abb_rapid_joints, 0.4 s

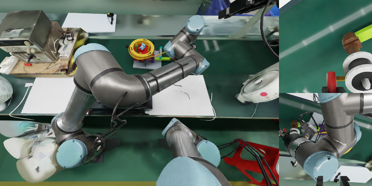R joints 51 -113 90 -78 -50 -55, 451 -282 532, 53 40 -75, -40 89 20, 26. L joints 35 -44 60 -134 -77 -22, 664 -321 177, 45 -26 -86, 51 86 0, 15. Camera 76 1 753, 38 0 -93, 1 -100 0
T_ROB_R: MoveAbsJ [50.7,-113.0,89.6,-78.2,-49.7,-55.1], vmax, fine, tool0;
T_ROB_R: g_MoveTo 26.0;
T_ROB_L: MoveAbsJ [34.6,-44.2,59.8,-133.9,-77.5,-21.5], vmax, fine, tool0;
T_ROB_L: g_MoveTo 15.1;

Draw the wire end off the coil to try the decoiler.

T_ROB_R: g_MoveTo 25.9;
T_ROB_L: MoveAbsJ [33.9,-48.8,67.3,-137.8,-80.5,-16.2], vmax, fine, tool0;
T_ROB_L: g_MoveTo 0.0;
